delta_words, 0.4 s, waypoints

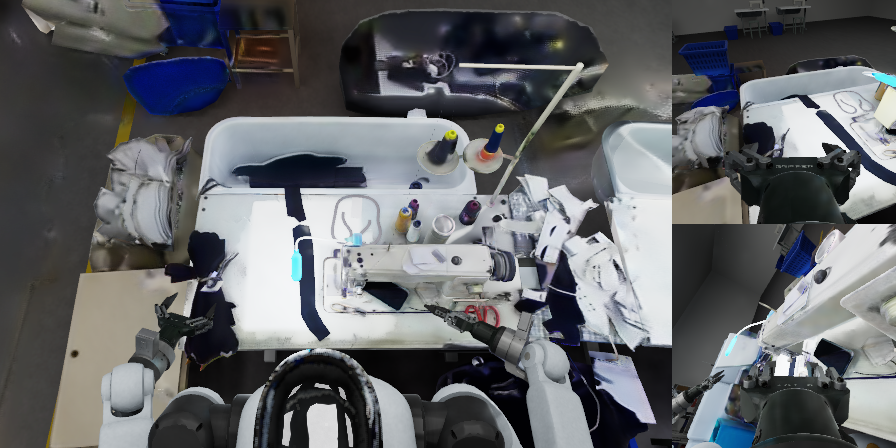R 235 1223 281, -79 33 52, 48 86 18, 49. L -367 1175 295, 20 58 79, 96 2 -27, 102. Camera 1416, -1 92 39, 100 1 0

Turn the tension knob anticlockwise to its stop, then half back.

R left 63 down 44 away 9 tipnear 9 ccw 1 tipleft 24 close 1
